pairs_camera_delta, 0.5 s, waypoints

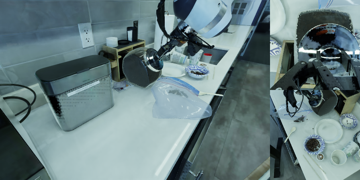R 119 -167 663, -50 45 74, -60 44 -67, 42. Camera 400, 0 -83 -55

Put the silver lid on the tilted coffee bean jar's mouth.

position x=+2 y=+1 z=-3 rotation rx=-0.4 ry=+0.0 rz=-0.3 grip=+18
